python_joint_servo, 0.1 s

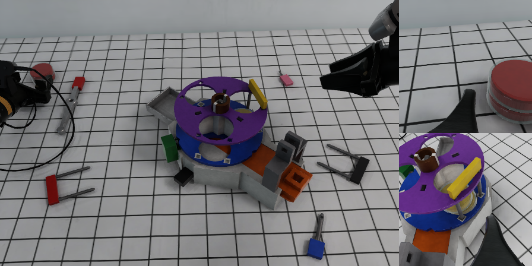R joints -6 108 -80 65 59 -89, 454 -162 189, 37 76 -53, 82 -53 -20, 43. L joints 20 147 -102 53 -33 -38, 643 439 31, 95 -12 -28, -14 -99 -2, 73. Camera 17 48 581, 64 1 -77, -1 -100 -2
right.servo_j([-0.105, 1.885, -1.397, 1.132, 1.035, -1.548])
right.gripper.move(0.043)
left.servo_j([0.345, 2.573, -1.773, 0.931, -0.576, -0.657])
left.gripper.move(0.073)

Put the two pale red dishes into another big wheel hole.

right.gripper.move(0.042)
left.servo_j([0.324, 2.621, -1.867, 0.990, -0.525, -0.747])
left.gripper.move(0.074)
